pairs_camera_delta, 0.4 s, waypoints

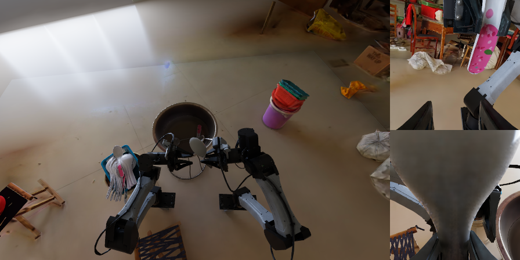R 37 114 640, -97 13 21, 3 -79 62, 23. L -23 128 714, 100 -1 -10, -6 74 -67, 39. Camera 1352, 0 -52 -85

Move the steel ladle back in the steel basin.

R: position x=-11 y=+93 z=+23 rotation rx=-1.5 ry=+12.3 rz=-14.7 grip=-23 | L: position x=+8 y=-22 z=+20 rotation rx=+5.5 ry=-3.2 rz=+3.3 grip=+1
